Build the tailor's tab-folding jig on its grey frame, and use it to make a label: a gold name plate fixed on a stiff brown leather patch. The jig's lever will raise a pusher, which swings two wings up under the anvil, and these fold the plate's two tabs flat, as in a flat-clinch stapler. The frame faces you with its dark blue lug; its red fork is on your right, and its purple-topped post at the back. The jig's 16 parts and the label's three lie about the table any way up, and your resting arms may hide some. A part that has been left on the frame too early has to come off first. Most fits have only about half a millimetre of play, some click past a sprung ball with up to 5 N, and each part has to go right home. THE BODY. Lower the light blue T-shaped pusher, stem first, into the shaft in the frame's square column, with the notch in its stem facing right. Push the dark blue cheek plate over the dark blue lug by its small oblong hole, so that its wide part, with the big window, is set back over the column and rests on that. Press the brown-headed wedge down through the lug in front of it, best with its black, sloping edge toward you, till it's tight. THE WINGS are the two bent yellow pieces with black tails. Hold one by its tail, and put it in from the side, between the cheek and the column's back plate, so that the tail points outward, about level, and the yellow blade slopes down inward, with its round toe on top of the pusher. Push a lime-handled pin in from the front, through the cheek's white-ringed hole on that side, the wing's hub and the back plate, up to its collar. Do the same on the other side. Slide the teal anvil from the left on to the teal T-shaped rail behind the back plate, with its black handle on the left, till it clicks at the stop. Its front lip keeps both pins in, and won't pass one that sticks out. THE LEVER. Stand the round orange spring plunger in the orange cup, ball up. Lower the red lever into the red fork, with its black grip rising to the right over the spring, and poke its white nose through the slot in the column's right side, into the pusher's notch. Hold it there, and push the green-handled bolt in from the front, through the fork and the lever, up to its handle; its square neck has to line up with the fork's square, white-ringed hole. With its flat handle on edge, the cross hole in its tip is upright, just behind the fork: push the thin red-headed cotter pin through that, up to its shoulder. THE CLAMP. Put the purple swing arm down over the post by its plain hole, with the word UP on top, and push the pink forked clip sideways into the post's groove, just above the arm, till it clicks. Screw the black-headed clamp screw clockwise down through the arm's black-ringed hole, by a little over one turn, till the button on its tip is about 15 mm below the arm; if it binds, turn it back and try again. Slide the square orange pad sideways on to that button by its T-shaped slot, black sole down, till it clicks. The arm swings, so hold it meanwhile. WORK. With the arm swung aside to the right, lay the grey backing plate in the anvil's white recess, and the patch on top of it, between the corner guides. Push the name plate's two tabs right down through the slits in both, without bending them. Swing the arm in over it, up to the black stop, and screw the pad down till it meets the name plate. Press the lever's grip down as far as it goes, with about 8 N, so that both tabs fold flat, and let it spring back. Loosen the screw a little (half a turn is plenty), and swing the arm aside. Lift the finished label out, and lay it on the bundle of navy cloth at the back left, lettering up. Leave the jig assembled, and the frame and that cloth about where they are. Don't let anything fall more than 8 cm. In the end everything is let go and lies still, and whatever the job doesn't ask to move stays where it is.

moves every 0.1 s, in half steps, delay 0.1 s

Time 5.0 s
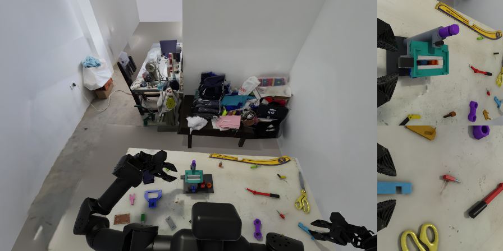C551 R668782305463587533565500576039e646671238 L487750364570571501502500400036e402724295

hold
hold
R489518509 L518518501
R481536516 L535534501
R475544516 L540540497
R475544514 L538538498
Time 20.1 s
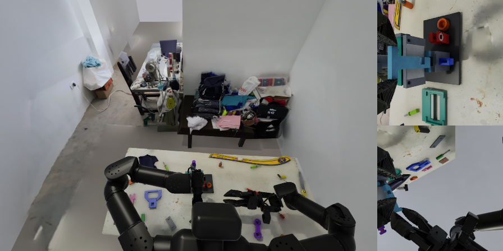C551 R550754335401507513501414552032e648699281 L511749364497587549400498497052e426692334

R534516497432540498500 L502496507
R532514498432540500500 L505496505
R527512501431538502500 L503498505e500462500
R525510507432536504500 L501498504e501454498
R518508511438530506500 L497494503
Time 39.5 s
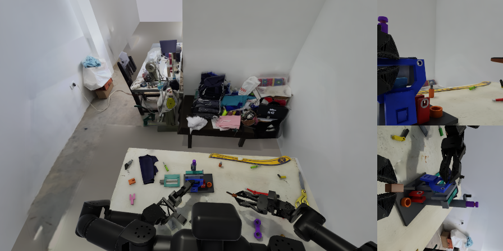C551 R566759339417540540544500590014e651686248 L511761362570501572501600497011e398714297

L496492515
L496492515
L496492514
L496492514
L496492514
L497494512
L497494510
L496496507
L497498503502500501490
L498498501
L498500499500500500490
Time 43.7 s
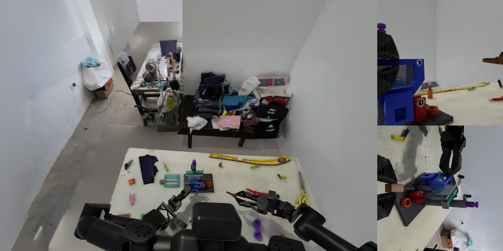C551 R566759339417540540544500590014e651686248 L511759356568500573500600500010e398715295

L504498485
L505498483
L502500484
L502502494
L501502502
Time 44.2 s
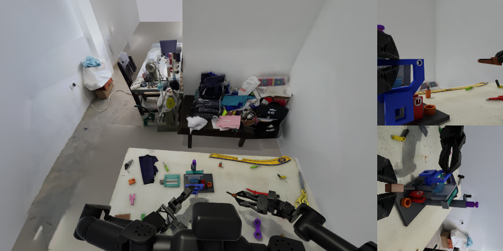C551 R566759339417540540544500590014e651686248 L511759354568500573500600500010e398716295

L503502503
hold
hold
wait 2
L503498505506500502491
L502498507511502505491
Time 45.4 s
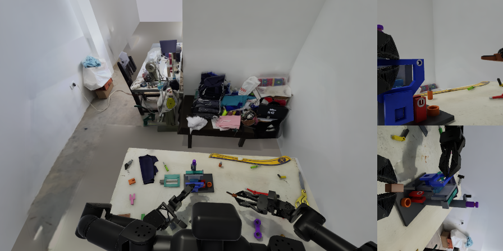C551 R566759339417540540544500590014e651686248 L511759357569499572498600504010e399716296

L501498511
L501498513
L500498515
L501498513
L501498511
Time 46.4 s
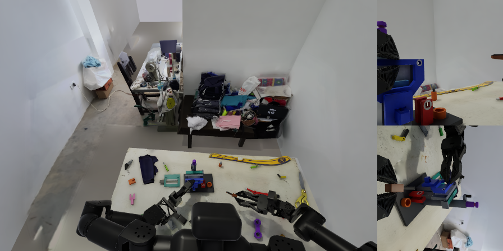C551 R566759339417540540544500590014e651686248 L511759363569499572498600504010e399715298

L500500506
L500500500
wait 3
R485496488504480493490 L500500500500500500514
R471490478506462487490 L500500500500500500511
R464486472512448478490 L500500500500500500508
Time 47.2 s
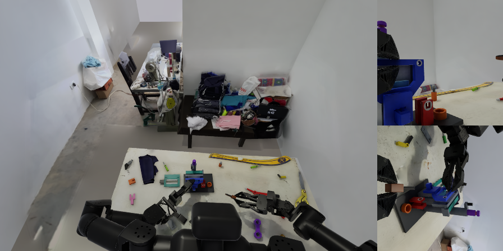C551 R564759336415542532534499594014e651686250 L511759363569498572498600504014e399715298

R461490460516438471490
R454492463517438467490 L487502486
R449496467520438464490 L474502472
R444498476523440463490 L453508452485500494500
R441500482523440463490 L442508441474498489500
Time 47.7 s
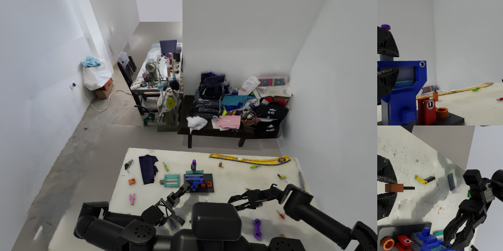C551 R554760325425566493478485596014e651690265 L508759360569498572499600503019e397712294

R435504488527442462490 L435506451452496479500
R430506498531442461490 L438506460434496469500
R426508505535442462490 L437490479434496468500
R421510516539444463490e415532653 L440490484435496466500
R419512523543448464490e396528646 L434492490436494468500
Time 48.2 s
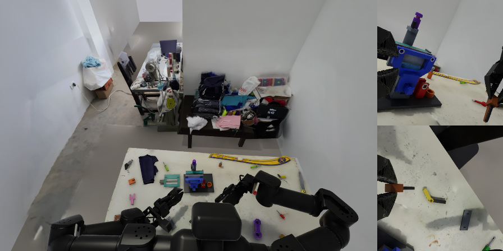C551 R541764326463592486429481567014e641694297 L493762347571519568523584452019e389694273

R410514527543450470490 L434498492436494468500
R414510541548450470490 L432496492436494468500e503450466
R419506561554454471490 L428498489436494470500e504450476
R425492577554458471490 L430504483439496473500
R435482588554462471490 L432504483445496475500
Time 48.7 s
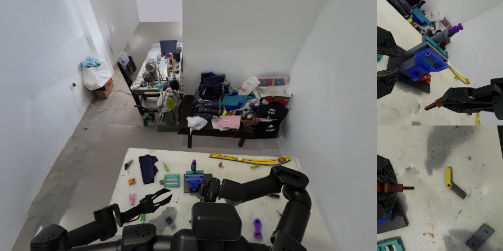C551 R521767339490597520404486523014e612693327 L478761343577535553544530416019e389681261

R452476584546470475490e410452533 L444504485462496481500
R473478569537478477490e435462519 L454504487474498489500
R487496546522488487490 L473502493485498494500
R496512524510494494490 L487502501
R501510511
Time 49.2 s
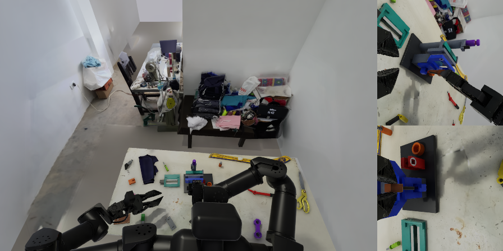C551 R512764356499587549400499500014e594684335 L467762340581538544548500412019e390677258

R501504502
R499500502
hold
R499504502
R499508502501498498490
R499508502
R499508502
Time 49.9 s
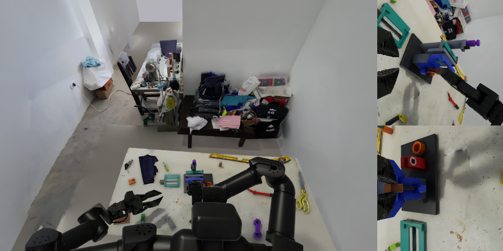C551 R512765357500587550400500499014e593684335 L467762340581538544548500412019e390677258

R499510502
R500514500
R500514500
R500512500
R500512500
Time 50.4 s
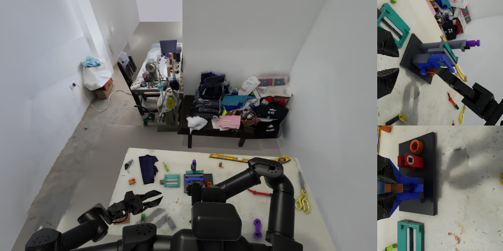C551 R512768357500587550400501499014e592685335 L467762340581538544548500412019e390677258

R500512500e504520499
R500512500e504520499
R500514500
R500512500
R500512500
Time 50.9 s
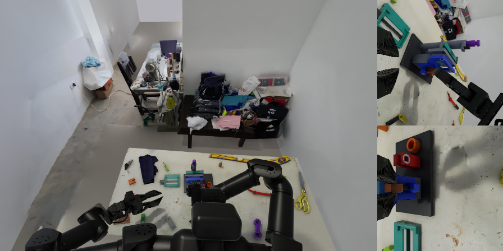C551 R512771357500586550400501499014e592688335 L467762340581538544548500412019e390677258

R500512500
R500512500
R500512500
R499512502
R499512502e504520499
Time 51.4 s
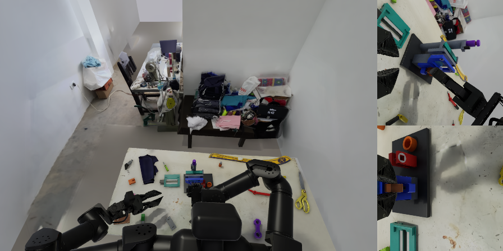C551 R512773357500587550400501499014e592690335 L467762340581538544548500412019e390677258

R499512502e505522497
R500512500
R500500500
hold
hold
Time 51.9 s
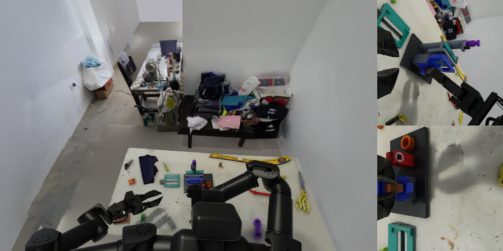C551 R512775357500586550400501499014e592692335 L467762340581538544548500412019e390677258

hold
R500506500
R500510500
R500514500
R500500500
R500500500
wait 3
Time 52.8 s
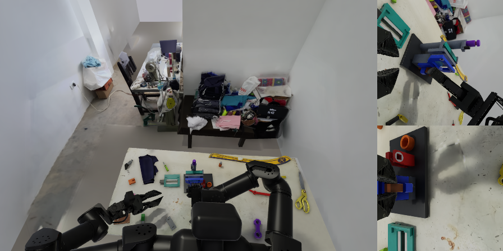C551 R512775357500586550400500499014e592693335 L467762340581538544548500412019e390677258

R500500500500500500514 L526510480496498501507
R500500500500500500512 L551522458491496502506
R500500500500500500509 L577540432482494505505
L584556421476490512500
R500484492 L591556411478490519500
R501468482 L590554406481492526500
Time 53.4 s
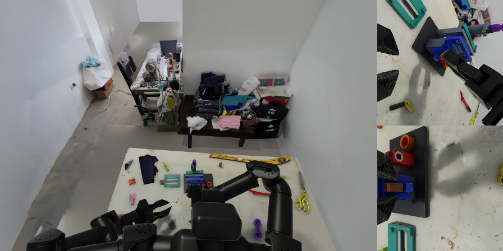C551 R512775357500587550400501499024e593692335 L480773328572551546556494418025e390677260

R514446464495506503505 L585538409489498526500
R531434448491512504505 L579524416499504527500
R574446464483526508500 L564520439500508516500
R612466483476538510500 L557514458498512506500
R633486522478546511500 L526508482499506502500
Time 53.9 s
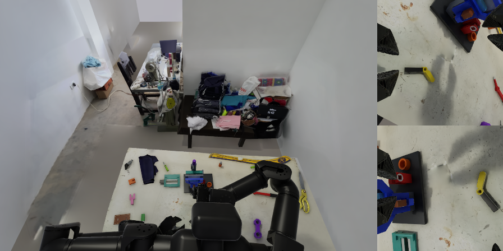C551 R522763348503592540401498513028e603689331 L496783309558569544558503418025e388689270

R632498542481548509500e615488434 L515498492
R629508558483548508500e597490433 L505498497
R626508572490546508500 L504498499
R623516575490546508500
R621524573488544507500
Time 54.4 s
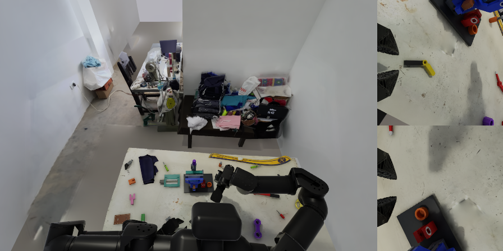C551 R554764359508597522414495551028e627688317 L499784308558569542557503418025e388693272

R619528574490542508500
R617530573490542506500
R617534573490540506500
R612536574492538506500e505526491
R615536573492540506500e498530499
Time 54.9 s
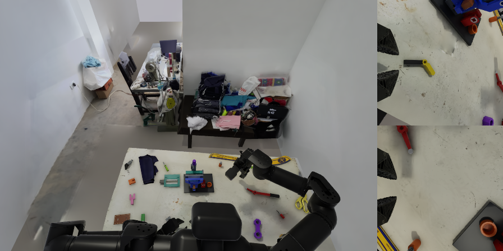C551 R583772379508599510438497578028e634691309 L499784308558569542556503417025e388693272

R612538570492542508500
R602532565494540509500
R593524561494536507500
R570516546494530507500
R549510534496526507500
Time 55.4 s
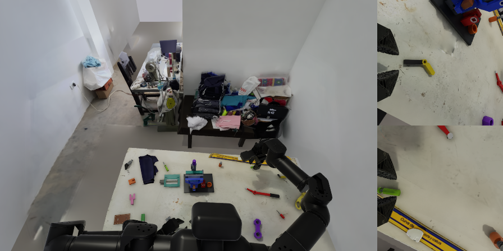C551 R609779395503600502468499595028e631695312 L499784308559569542556503417025e388693272

R522506517497514503500
R505504505
R496502501
hold
hold
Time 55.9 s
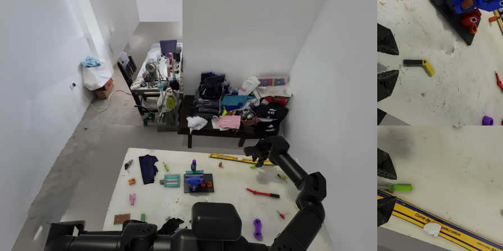C551 R614780399500600501477500597028e628697315 L499784308559569542556503417025e388694273

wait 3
R498522501 L513514512
R497542503 L527530522498502499500
R498552499 L530536527
R501552498 L528536528
R502538499 L520526518
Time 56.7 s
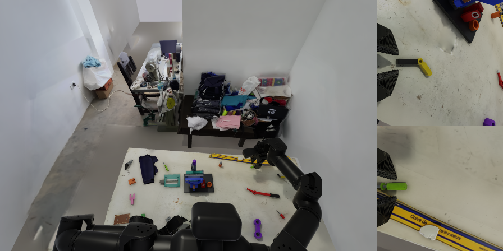C551 R613787399500600501477499597028e626699317 L504789311559569541556502417025e390702280

R501524496 L511516511
R500514500 L504510507
R502510501 L501508504
R502506501501500498472 L499506502499500502474
R502502501501500498472 L498504501499500502474
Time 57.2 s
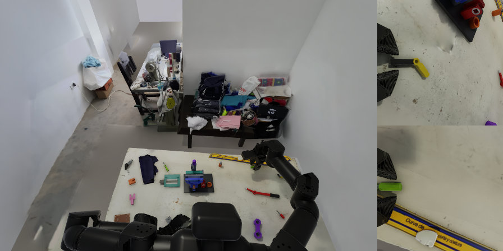C551 R613792399500600500477500597024e625702317 L507792313559569541555502417021e392707285

R498500499500500500481 L497502503500500500483
R500500500500500500489 L498502501500498500491
R500500500500500500489 L498502501500498500491
R500500500500500500489 L501502498498500499491
hold
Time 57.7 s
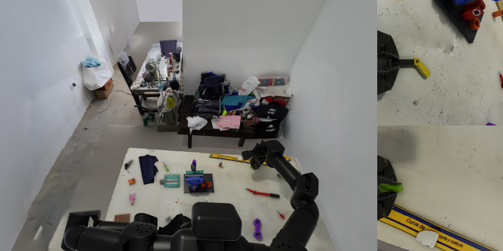C551 R614792399501600500477500597012e625702317 L507792314559569541556502417010e392707285

hold
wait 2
R490472491501498502490 L499472504504506499491
R482444483501494502490 L498442506507510498491
R453434460506482508490 L492424535527524491491
R422438435509474513490 L484426558545540485491
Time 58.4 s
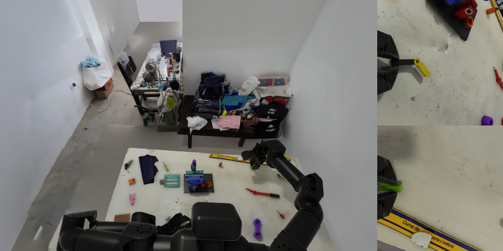C551 R609786395499600501472499596013e629699314 L507785315564566540549505413010e390702281

R411450418505470514490 L445450578558526499491
R409456415505468514490 L423462593569510506491
R405462414504464516490e532502453 L417478583570500511491
R405464414504462516490e526508459 L410494579568490517491
R401472413503462518490 L417504569566490516491
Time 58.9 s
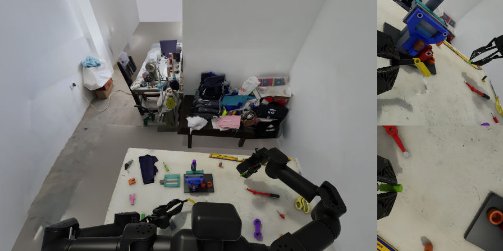C551 R585775375485599502446490584013e640696301 L492772336570538560534557425010e388690271

R400476412503460518490 L424506566568494517491
R398476418505458518490 L439508562567500520491
R393478421507460519490 L452504562566504522491
R390478426507462519490 L477490560559508527491
R387480428510460517490e488528513 L494480559554508531491
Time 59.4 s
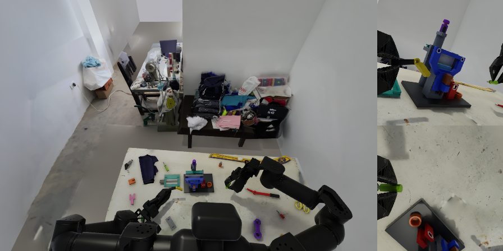C551 R558769353469595498423475559013e641697298 L476771354566506575520595475010e389698277

R381480436514462518490e479534523 L510470548543506524491
R374482437513464520490 L517476536530504519491
R372480444516464517490 L525486521514502508491
R370480454519464515490 L527492516
R369482472522464512490 L519494505
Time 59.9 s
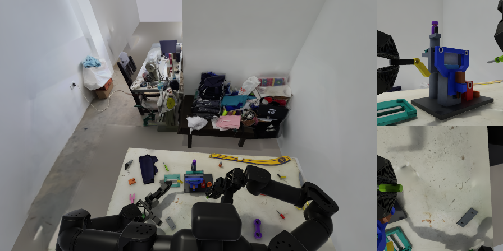C551 R527764339455589498414457526013e635704306 L479767363568497573503600501010e390703282

R369484487525466509490e417544569 L508492502
R397488513521468506490e420534559 L502496501
R426494527515472504490 L502496501
R466496542510486501490 L501496502
R486494536 L501496502
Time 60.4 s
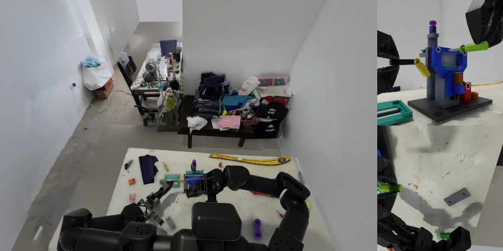C551 R502761340450587500413450494012e618710320 L480767364569497573503600501010e391703283

R498496524 L502496501
R499498510
R499498504
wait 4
L507500506
L511500511498502499491
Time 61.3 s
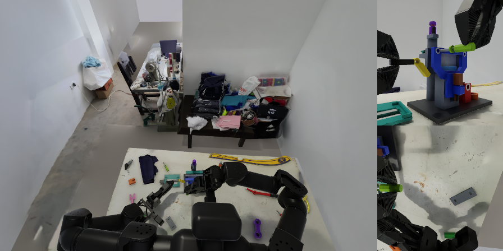C551 R501761343450587501413450493012e616709322 L480767364569496573503600502010e391704283

L515498512496502499491
L508500508
L510494503
L512490501
L512486501
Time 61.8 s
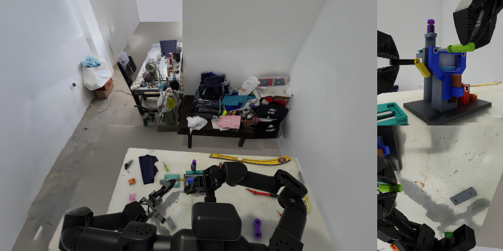C551 R501761344450587501413450493012e616709322 L483766365569497572504600500010e391704284

L512486501
L512486501
L513484499
L511484499
L511484499
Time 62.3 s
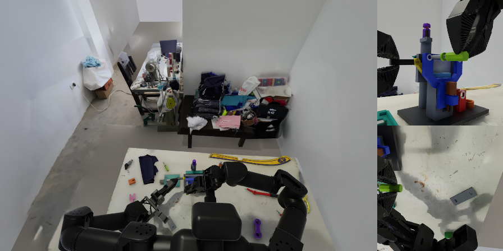C551 R501761344450587501413450493012e616709322 L487763366569497572504600500010e391704284

L511486499
L513492499
L513498499
L515500500
L515502500
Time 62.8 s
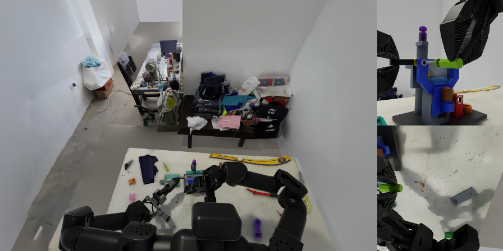C551 R501761344450587501413450493012e616709322 L490760366569497572504600500010e391704285

L511502499
L504504499
L501504498
hold
L501504498
L501504498
hold
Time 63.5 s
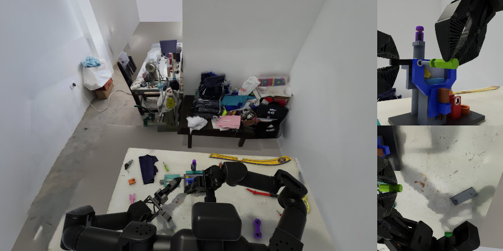C551 R501761344450587501413450493012e616709322 L491760366569497572504600500010e392705286

hold
hold
hold
L500502500
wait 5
R499500504498502499490
R500500508494502500490
R500500506
hold
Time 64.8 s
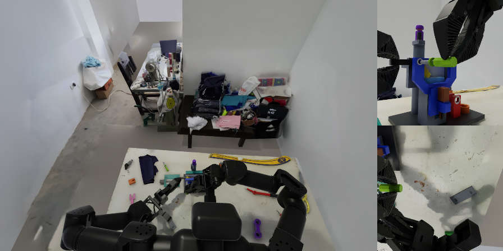C551 R501761344450587499414450495012e615709322 L491761366569497572504600500010e392705286

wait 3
R500498500
R500498506
R501500511
R501500513
R499500510
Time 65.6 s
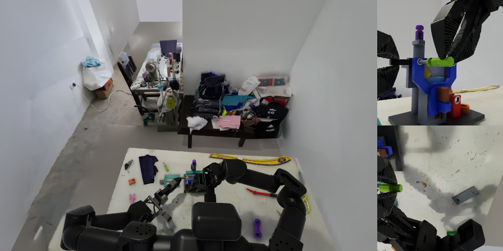C551 R501761346450587499414450495012e615708323 L491761366569497572504600500010e392705286

R499500512
R498500514
R499500512
R499500512
R499500512
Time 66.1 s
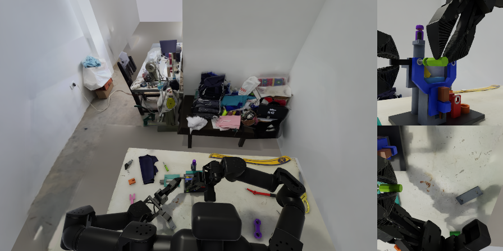C551 R501761349450587499413450495012e614708323 L491761366569497572504600500010e392705286

R500500515
R499500518
R501500521
R500498523
R500498515
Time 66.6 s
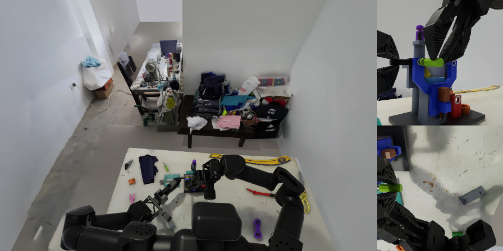C551 R501761351450587498414450495012e613708324 L491761366569497572504600500010e392705286

R500498516
R500498516
R499498512
R500498508
R500498506
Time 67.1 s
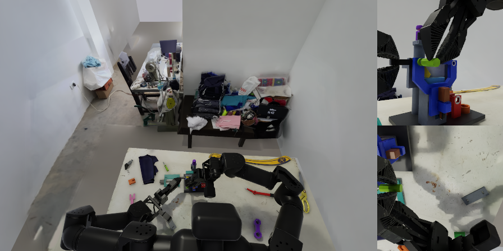C551 R501761353450587498413450495012e612707325 L491761366569497572504600500010e392705286

R500498506
R500498506
R500498506
R500498506
R499498504
R499500502502502501514 L500500500500500500514
R500500500500500500512 L500500500500500500511
R500500500500500500509 L498500499500500500508
hold
R509486496 L485500488
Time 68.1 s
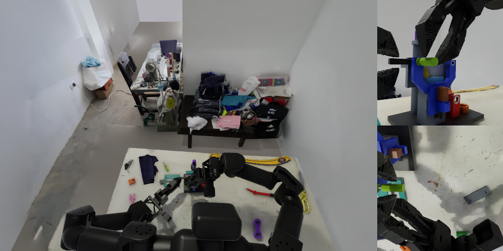C551 R501761354450587499414450495022e612707325 L492761365569497572504600500019e392704285

R520470495 L473500476
R534454499496502493500 L457502484492498506509
R540448498490506485500 L445500497483498510509
R558456510482522468500 L449510542472502526507
R574468518475534454500 L462522579464506542500
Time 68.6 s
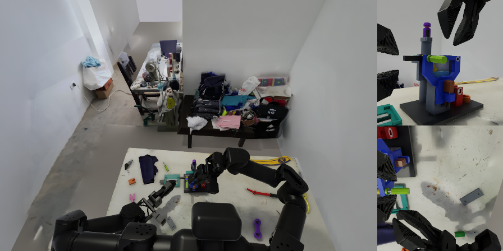C551 R509752354458591496409458503023e614702325 L483764363569511571497599488026e389698279

R595486530481540457500 L469518585470512548500
R615502544487544463500 L472520571474516551500
R629522546493546471500 L478522565474518551500
R627530545498544477500 L485516564476518551500
R631538538498542477500 L486510567476516551500
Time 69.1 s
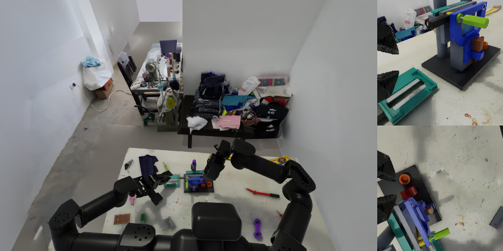C551 R536751364487599493410491543023e617693324 L476775377559564549450577461027e391696285

R629540535500542477500 L490504568474516551500
R630542531500540477500 L485496569471514552500
R629544527499538475500 L484492566469512554500e579536627
R630544523499538473500e524488480 L482490557468506549500e585528614
R632544517500536471500e519486484 L484496543468500541500
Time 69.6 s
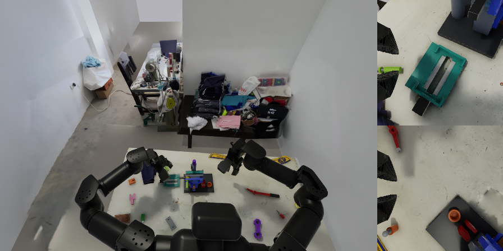C551 R569761374507600496432508573023e626693317 L470779389521596517416527453027e403703312

R636540517503534466500 L483500531476500533500
R634540512504534464500 L488502522483498522500
R631538505508532463500 L491502510491498510500
R634536503511530461500 L496500505
R635534498515526461500 L497498503
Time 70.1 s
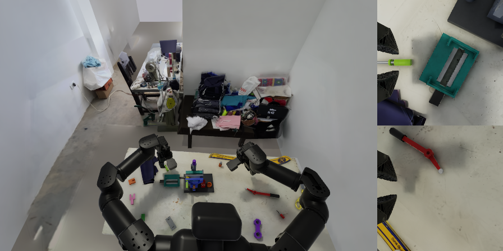C551 R604770379537593497463518591023e629692315 L467780394500600500413500451027e418704327

R636534496520526458500e504500495
R623532490521524460500e502502499
R613522498525518461500
R584518496520514472500
R561520488512510480500
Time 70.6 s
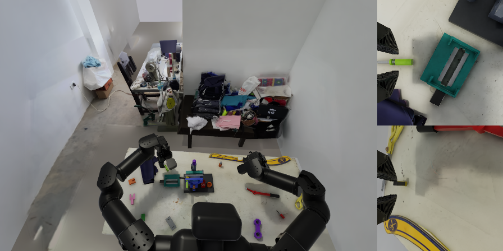C551 R636775381567574506488504599023e630694313 L467780394500600500413500451027e418704327

R531512492505504489500
R509510490e496496505
R500506494e496492505
hold
R497502497
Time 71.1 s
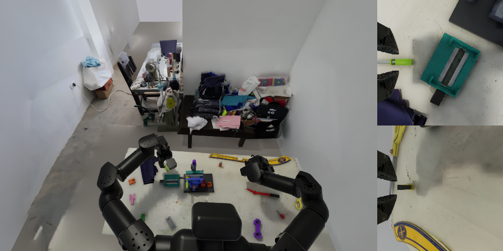C551 R642777381572569506491500600023e630695314 L467780394500600500413500451027e418704327

R497504495
R499504496
R499504496
R501502498
R501502498
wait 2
R518506503501504511500 L500522500
R534510505501506521500 L499544502
